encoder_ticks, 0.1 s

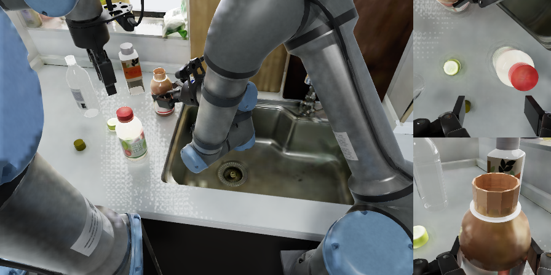R joints -50 -134 -122 55 105 -6, 551 102 283, 52 78 -35, 83 -56 0, 67. L joints -82 -78 -115 -77 90 67, 406 205 419, -1 -1 -100, -86 -50 1, 66. Camera -163 -34 840, 68 0 -74, -1 -100 -1
1481,521,660,2677,3242,1975,67,1120,1158,740,1168,3070,2815,66

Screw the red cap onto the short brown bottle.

1481,521,660,2677,3242,1975,28,1072,1211,728,1134,3075,2683,66
